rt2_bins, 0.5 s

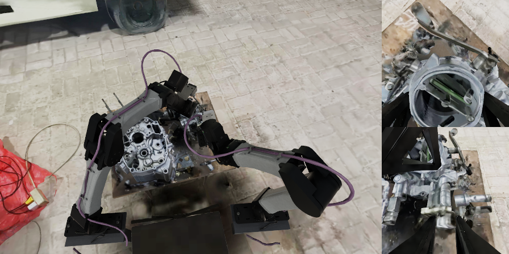R 330 -124 122, 80 18 -57, 23 -97 1, 22. L 435 -57 121, 33 -39 -86, -62 -78 12, 74. Camera -118 -36 872, 52 -4 -85, -7 -100 0

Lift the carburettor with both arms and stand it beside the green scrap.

0 111 97 143 127 128 165 254 102 109 146 128 128 163 163
